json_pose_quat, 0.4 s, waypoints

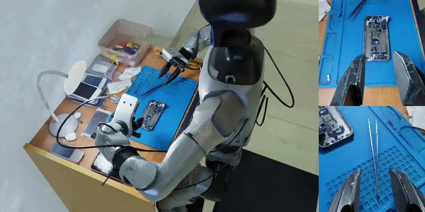R 205 -183 36, 51 62 -60, 77 -64 -1, 29. L 229 44 103, -15 -80 -58, -98 17 1, 28. Camera 31 527 859, 15 -58 -80, -97 -26 0
{"right": {"position": [0.205, -0.183, 0.036], "rotation": [0.196, -0.810, -0.377, -0.404], "gripper": 0.029}, "left": {"position": [0.229, 0.044, 0.103], "rotation": [0.354, 0.573, -0.679, 0.291], "gripper": 0.028}}

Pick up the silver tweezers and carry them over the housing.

{"right": {"position": [0.201, -0.193, 0.081], "rotation": [0.197, -0.804, -0.373, -0.420], "gripper": 0.030}, "left": {"position": [0.228, 0.043, 0.103], "gripper": 0.027}}
